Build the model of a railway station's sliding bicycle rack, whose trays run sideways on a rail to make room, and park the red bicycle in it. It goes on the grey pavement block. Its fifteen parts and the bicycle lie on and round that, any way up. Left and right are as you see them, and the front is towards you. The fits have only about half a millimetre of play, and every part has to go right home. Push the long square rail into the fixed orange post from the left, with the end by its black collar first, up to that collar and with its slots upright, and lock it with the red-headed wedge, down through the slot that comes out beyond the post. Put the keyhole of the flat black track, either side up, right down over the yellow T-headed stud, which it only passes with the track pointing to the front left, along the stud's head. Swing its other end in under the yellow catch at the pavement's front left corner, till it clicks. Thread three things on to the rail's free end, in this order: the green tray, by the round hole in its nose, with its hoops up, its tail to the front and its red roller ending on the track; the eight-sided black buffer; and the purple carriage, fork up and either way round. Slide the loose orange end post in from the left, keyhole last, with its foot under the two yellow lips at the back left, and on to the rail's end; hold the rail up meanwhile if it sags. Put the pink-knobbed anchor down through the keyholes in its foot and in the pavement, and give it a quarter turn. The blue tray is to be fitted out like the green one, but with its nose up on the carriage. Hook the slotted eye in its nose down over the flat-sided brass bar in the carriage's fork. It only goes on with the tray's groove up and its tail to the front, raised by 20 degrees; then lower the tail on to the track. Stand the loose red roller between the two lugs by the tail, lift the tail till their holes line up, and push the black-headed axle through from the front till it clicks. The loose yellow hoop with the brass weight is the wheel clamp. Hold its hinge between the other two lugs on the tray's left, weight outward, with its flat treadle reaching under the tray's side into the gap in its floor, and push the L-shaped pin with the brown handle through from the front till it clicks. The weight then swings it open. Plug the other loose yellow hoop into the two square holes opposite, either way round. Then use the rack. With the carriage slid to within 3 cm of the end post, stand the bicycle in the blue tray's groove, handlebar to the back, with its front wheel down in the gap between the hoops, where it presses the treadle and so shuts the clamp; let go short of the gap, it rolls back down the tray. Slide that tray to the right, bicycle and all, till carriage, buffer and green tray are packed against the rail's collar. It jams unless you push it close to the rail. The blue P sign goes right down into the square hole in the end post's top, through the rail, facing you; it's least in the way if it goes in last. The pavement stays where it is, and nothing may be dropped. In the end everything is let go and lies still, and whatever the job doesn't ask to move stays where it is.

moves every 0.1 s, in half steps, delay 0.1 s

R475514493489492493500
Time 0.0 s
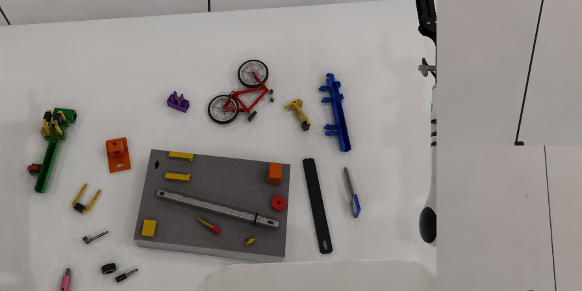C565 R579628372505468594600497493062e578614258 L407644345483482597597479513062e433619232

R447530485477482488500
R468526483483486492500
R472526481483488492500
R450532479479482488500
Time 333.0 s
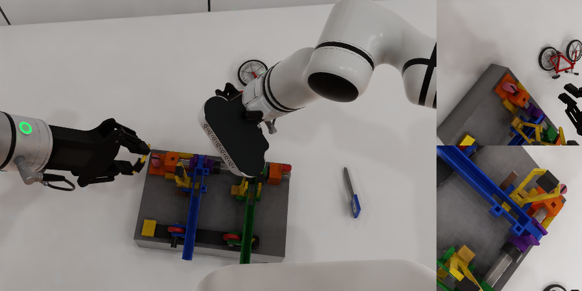C565 R499670339468591528445458572017e572581293 L472645312558578524557440556029e404596246

L532486503473484485490
L532488503471484485490
L532492503471482487490
L532496503471482487490
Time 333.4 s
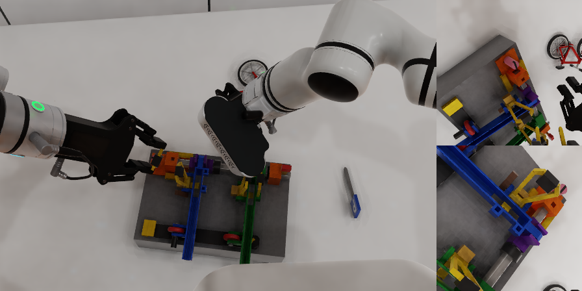C565 R499670339468591528445458572017e572581293 L478643312563576516542449575029e407596252

L532502501471484487490
L532510499469484489490
L534514500469484491490
L532530499469484491490
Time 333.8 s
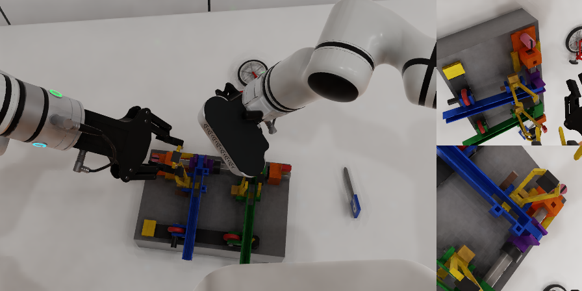C565 R499670339468591528445458572017e572581293 L484645312568573508527465590029e411596256

L530542501471486491490
L520530500481490494490
L516524502490494495490
L510528503492496497490
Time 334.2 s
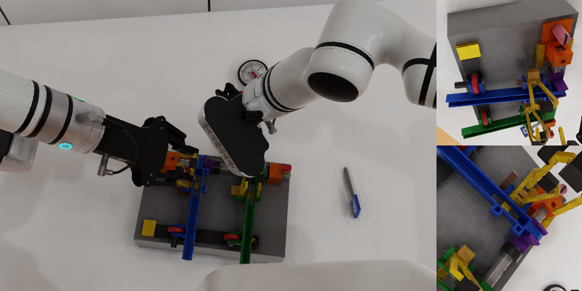C565 R499670339468591528445458572017e572581293 L488651312571570502517480596029e416598260

L508532503492496499490
L508524505494498499490
L508520503
L506516503498498498490
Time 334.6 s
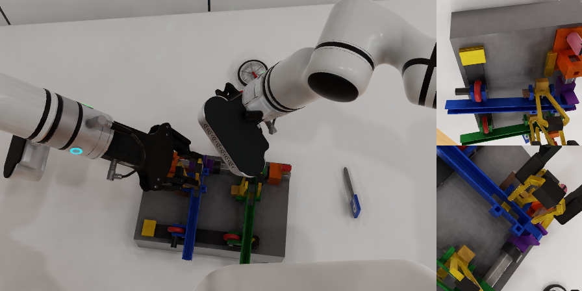C565 R499670339468591528445458572017e572581293 L490657312572569500515485598029e419599261

L504510502
L502510502
L500512502
L500514502
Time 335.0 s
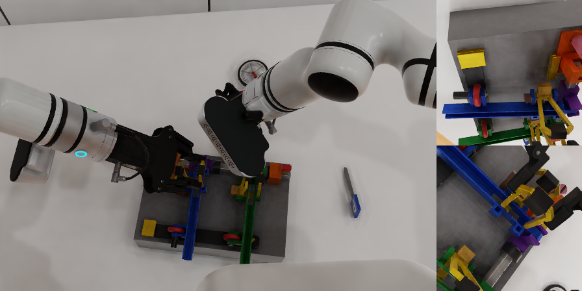C565 R499670339468591528445458572017e572581293 L491659312573568500514485598029e420600261

L500512502
L500508502
L500504502
hold
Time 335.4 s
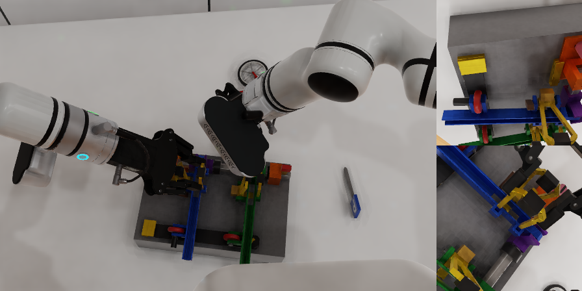C565 R499670339468591528445458572017e572581293 L490661312573568500514486598029e421600261

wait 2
L500500502498500502490
L502500502
L502500502
hold
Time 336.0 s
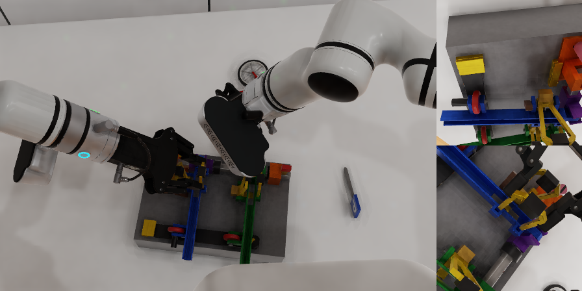C565 R499670339468591528445458572017e572581293 L491661312572569499514486598029e421600261

L500502500
L502504500
L502504502
hold
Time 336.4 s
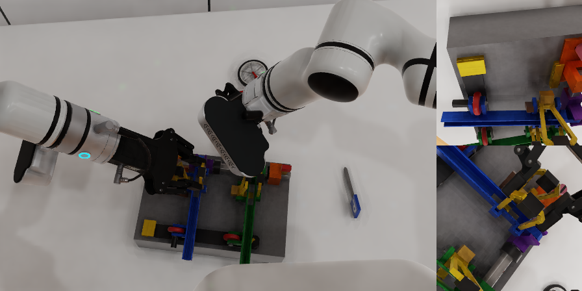C565 R499670339468591528445458572017e572581293 L491662312572569499514487598029e421600261

L500502502
L500504502
L500504502
L500504500
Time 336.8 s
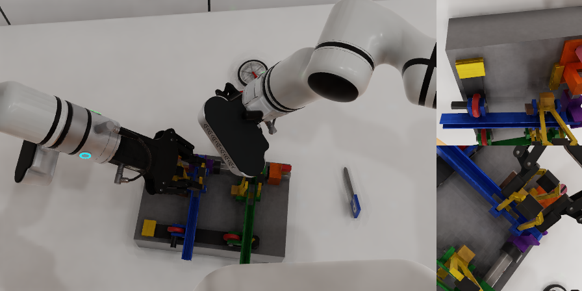C565 R499670339468591528445458572017e572581293 L491662313572569499514487598029e422600262

hold
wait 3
L500504502
L500506502500498502490
L502504502
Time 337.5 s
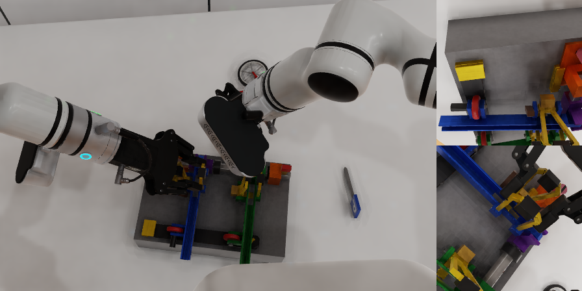C565 R499670339468591528445458572017e572581293 L490663313572569499514487598029e422600262

L502504500
L502506500500500502490
L500506500500498504490
L500504500
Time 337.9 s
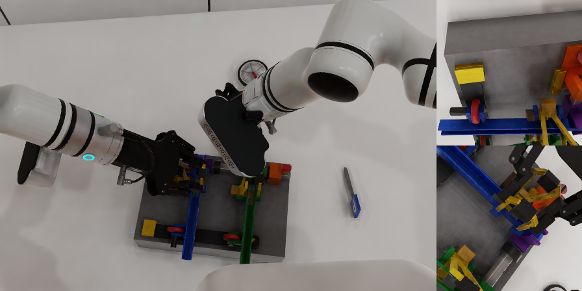C565 R499670339468591528445458572017e572581293 L491664313571570500513487598029e422600262

L500504502
L500504502
L500504500
L500504500
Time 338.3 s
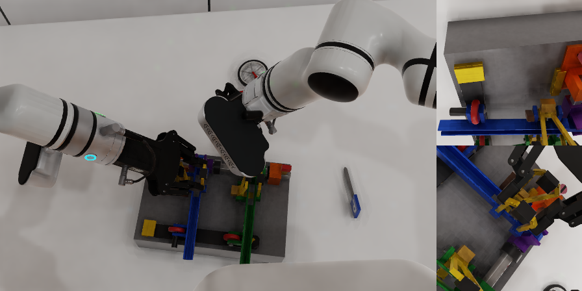C565 R499670339468591528445458572017e573581293 L491664313571571500513487598029e422600262

L500504500
L498504500
L498504500
L498504500
L498504500
L498504500
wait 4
R512500505497516506500 L498504500500500502514
R525500513493530509500 L498504500500500502508
R532500517491534509500 L478482500500500500505
R534498518491536509500 L464452502
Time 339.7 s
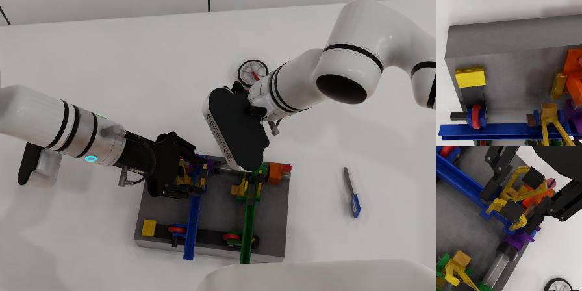C565 R502670340468590529461459582017e575582292 L490664312571571499514487598036e421600261

R533500515493534509500 L463436508497492508500
R533500515493534507500 L479428510496486518500
R521500510495522506500 L491448505501494514500
R521498510495522506500 L497450506500492518477
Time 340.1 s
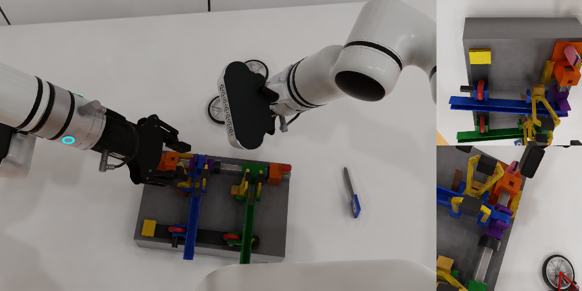C565 R507670342469590531481462590017e578583291 L486653314566575502507491599036e417596262

R527500513493530509500 L501438506493482525477
R523500510495520506500 L507448509500492516486
R523500510495522506500 L505450509500492518500
R525498513493530509500 L503440506495482526500
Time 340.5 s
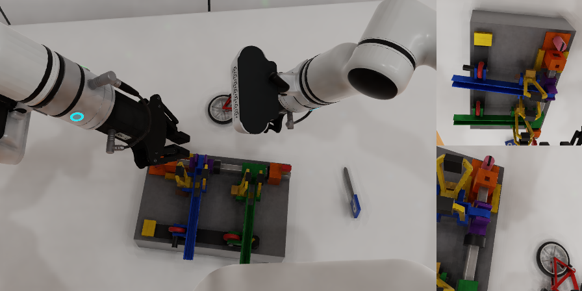C565 R512670344470589533501466594017e581584290 L486643314553584505495498600014e416588267

R523500510497520506500 L507448509502494516500
R523500510495520506500 L503450508502492516500
R525500513493530509500 L503438506498480524500
R523500512495522508500 L509448507502490516500
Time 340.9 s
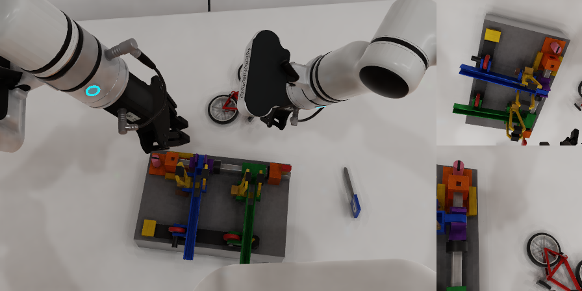C565 R515670346471589535518470594017e583585289 L487633316542590508485498599014e419580274

R521502506497518506500 L507456507503492514500
R521498508495522508500 L499456506498486518500
R521498510495518506500 L507450509502490516500
R515500508498514504500 L504466504501492510500
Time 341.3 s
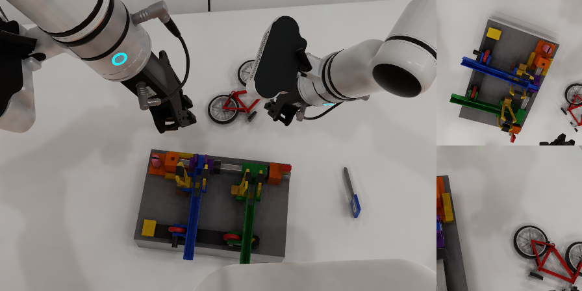C565 R520670348471589536535475590017e586586287 L489623317529595511476496597014e425570280

R519502508497518506500 L500484502
R521500508495522508500 L498496502
R521500510495522508500
R513500507498512504500
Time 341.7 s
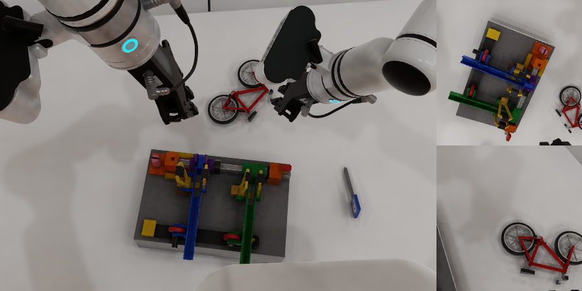C565 R522670349472588537547479586017e587587286 L489621317528595512474495597014e428567282

R514500505498510502500
R515500508498514504500
R519500508497516506500
R519500508497516506500
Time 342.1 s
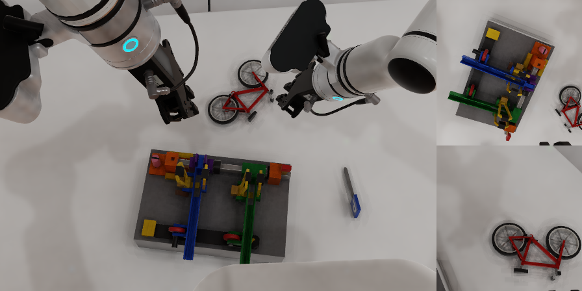C565 R525670350473588538555482581017e588588285 L489621317527595512474495597014e428567282

R515498508498514504500
R508498505500506502500
R504500502
hold
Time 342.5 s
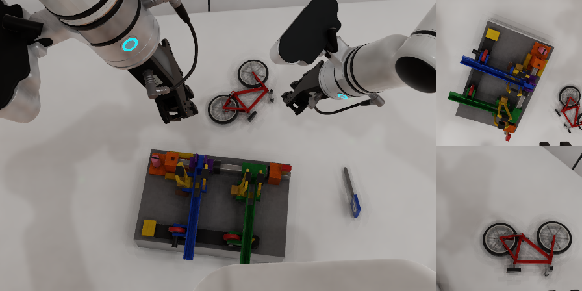C565 R527670351473588539562485577017e588589285 L489621317527595512474495597014e428567282

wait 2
R488520517
R477536530
R470534521
R472526517
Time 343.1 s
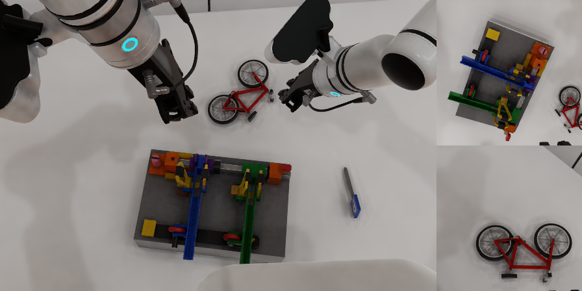C565 R525675355474588539562484577017e584590286 L489621317527595512474495597014e428567282

R480526516498500500500
R483522512
R483514508
R487512507
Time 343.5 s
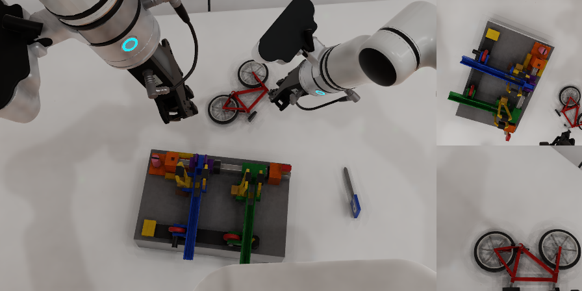C565 R522680358474588539562484577017e576591287 L489621317527595512474495597014e428567282

R489512505
R489512505
R489512505
R489508505
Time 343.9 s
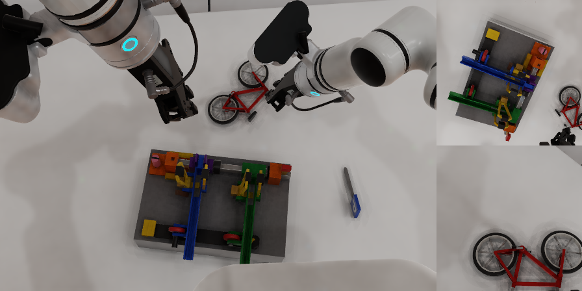C565 R521683360474588539562484577017e573592287 L489621317527595512474495597014e428567282

R492508503500500500493
R492506503500500500493
R492504501500500500486
R494500501500500502489
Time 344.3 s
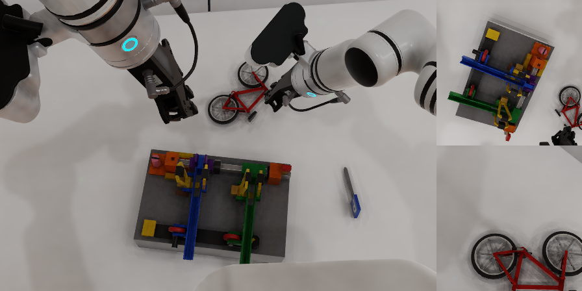C565 R520684360474589539562484577008e571592287 L489621317527595512474495597014e428567282

R494498499
R496498500
hold
hold
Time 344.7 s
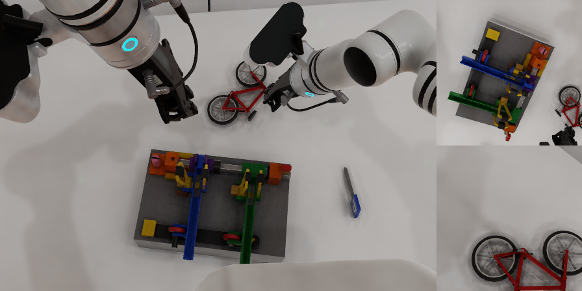C565 R520684360474588539562485577005e571592287 L489621317527595512474495597014e428567282

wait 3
R496474496498506502497
R495448491495512506497
R493450489491518509497
R494468483485524512497
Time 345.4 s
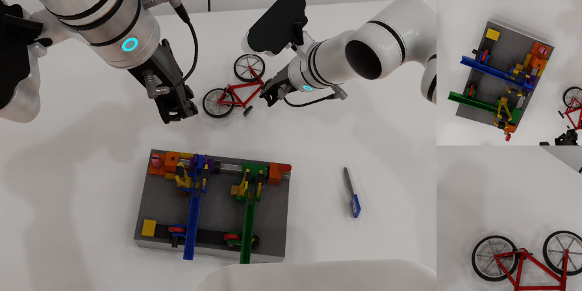C565 R518678359473589538568490573005e573590288 L489621317527595512474495597014e428567282

R490476477482526514497
R486472478484528516497
R488472479484528514497
R490476477483528512497
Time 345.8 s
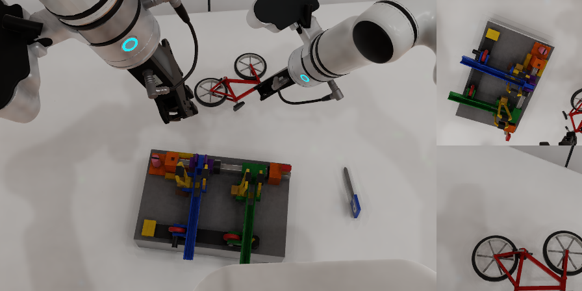C565 R515671354470590532583508555005e576588289 L489621317527595512474495597014e428567282

R488476477481528512497
R486474478483528512497
R486472480483528512497
R486474478483526512497
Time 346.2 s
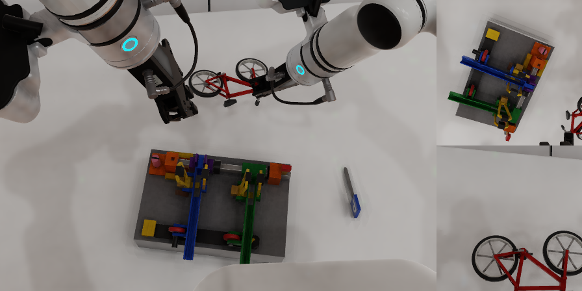C565 R513667349468591526592523533005e576587289 L489621317527595512474495597014e428567282

R488472479483528512497
R486472478481528512497
R488474479481528510497
R486474478481528510497
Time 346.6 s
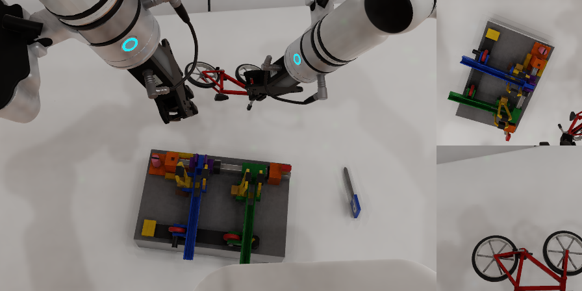C565 R511662345465591521594533511005e577587289 L489621317527595512474495597014e428567282

R486472478481526510497
R486472478481528508497
R486472478481528508497
R484472476481526508497
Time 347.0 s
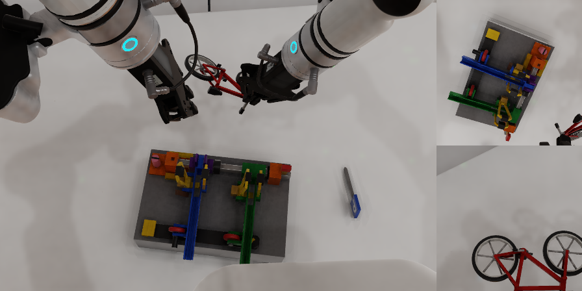C565 R507656340462591515590540482005e576585290 L489621317527595512474495597013e428567282

R488474479481528506497
R486474478481528506497
R486472478479528508497
R486472478479526506497
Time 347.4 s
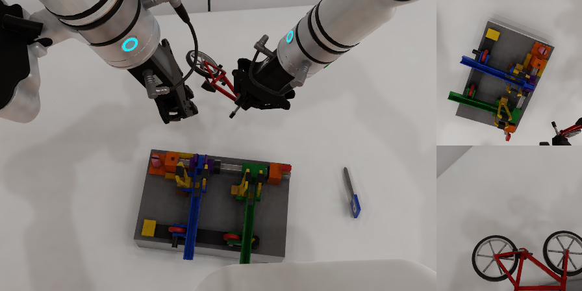C565 R505651335460591510581540456005e575584291 L489621317527595512474495597013e428567282

R486472478479526506497
R484472478479528506497
R486474478479528504497
R486474476479526504497
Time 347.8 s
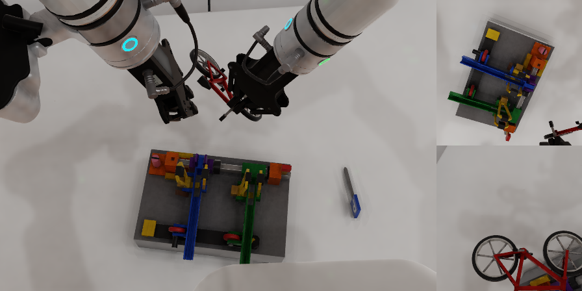C565 R502646331458591505569535436005e574583292 L489621317527595512474495597013e428567282

R486472476478526504497
R486472476478528504497
R484472478480528502497
R486474476480526502497
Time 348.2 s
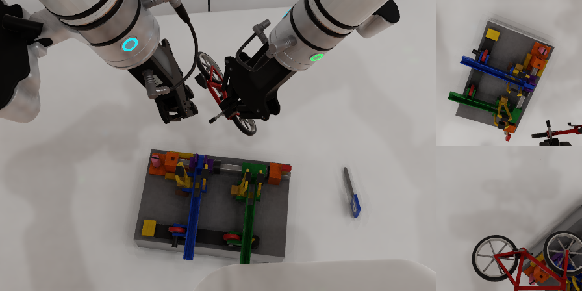C565 R499640326456590499549523416005e573582293 L489621317527595512474495597013e428567282

R484474476478526502497
R486474476478526502497
R484474476478526502497
R485474474476526502497
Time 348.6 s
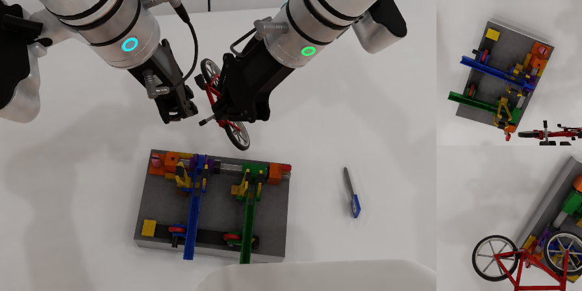C565 R497635322453588493530509405005e571580293 L489621317527595512474495597013e428567282

R490484483486514501497
R497496494
hold
hold
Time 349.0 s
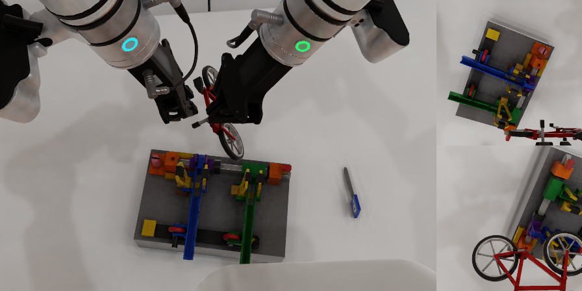C565 R495633320452588491523503403005e570580294 L489621317527595512474495597013e428567282

hold
L500528502
L500552502500502502500
L500552498
L504542500
L506538503
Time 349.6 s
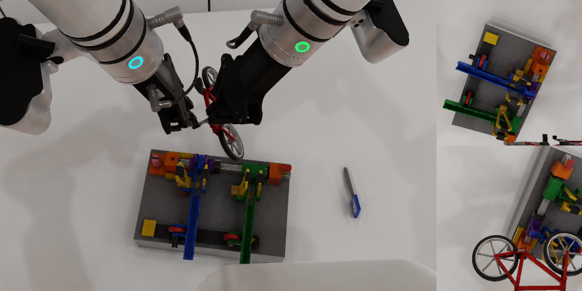C565 R495633319453588491524503403005e570580294 L488630318526596512475495597013e427571281

L506534499
L506524499
L506518501
L506516501
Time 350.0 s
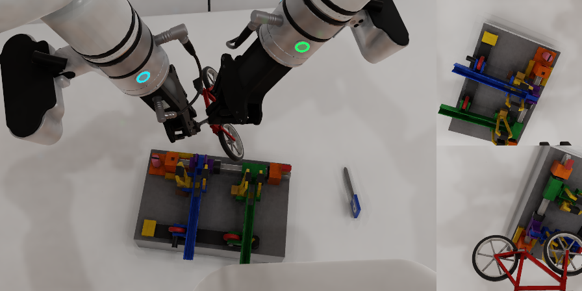C565 R495633319453588491524503403005e570580294 L489634318526596512475495597013e428574280

L504518500
L504518500
L506516499
L506512499500502498495
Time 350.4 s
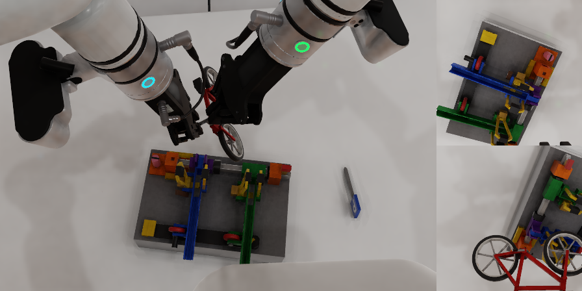C565 R495633319453588491524503403005e570580294 L490638319526596512475495597013e428576280

L504512500500502498495
L502508500500500500488
L502504498500500500491
hold
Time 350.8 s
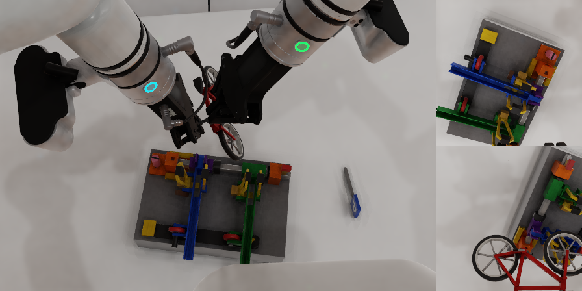C565 R495633320453588491523503403005e570580294 L490639319527596512476495597005e428577279

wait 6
R498498500500500500514
R498498500500500500508
hold
R502502504
